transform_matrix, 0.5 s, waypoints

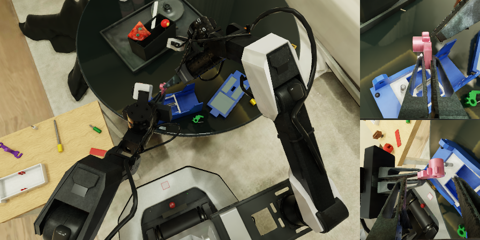R 473 -135 149, 6 82 -57, 46 -53 -71, 49. L 457 -102 131, 70 -63 -34, -62 -77 17, 7. Camera 157 -33 742, 31 -13 -94, -39 -92 0
right matrix: 0.885 0.462 0.057 0.473 0.222 -0.526 0.821 -0.135 0.409 -0.714 -0.568 0.149; gripper: 0.049
left matrix: 0.365 -0.618 0.696 0.457 -0.091 -0.768 -0.634 -0.102 0.926 0.168 -0.337 0.131; gripper: 0.007

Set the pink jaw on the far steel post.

right matrix: 0.887 0.461 0.044 0.473 0.230 -0.522 0.822 -0.124 0.401 -0.718 -0.568 0.141; gripper: 0.050
left gripper: 0.000
